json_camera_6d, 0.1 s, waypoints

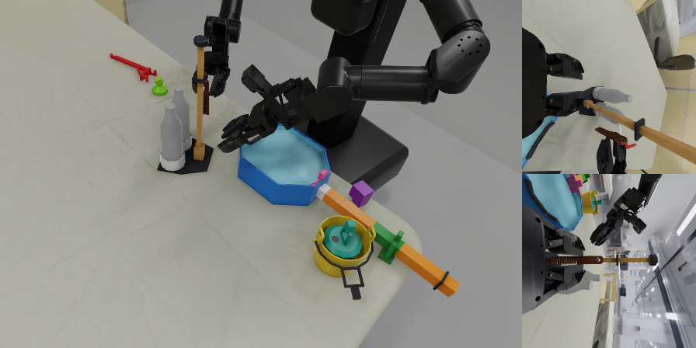R -160 -241 1116, -13 76 -64, -98 -17 -1, 22. L -98 -91 1018, -78 34 52, 15 -71 69, 29. Camera 865, 13 -68 -72
{"right": {"position": [-0.160, -0.241, 1.116], "rotation": [0.122, -0.628, -0.769, -0.985, -0.175, -0.013], "gripper": 0.022}, "left": {"position": [-0.098, -0.091, 1.018], "rotation": [-0.604, -0.619, -0.503, 0.148, -0.707, 0.692], "gripper": 0.029}}

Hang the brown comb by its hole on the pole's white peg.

{"right": {"position": [-0.161, -0.241, 1.117], "rotation": [0.122, -0.625, -0.771, -0.984, -0.177, -0.013], "gripper": 0.000}, "left": {"position": [-0.099, -0.090, 1.019], "rotation": [-0.603, -0.619, -0.502, 0.147, -0.706, 0.693], "gripper": 0.029}}
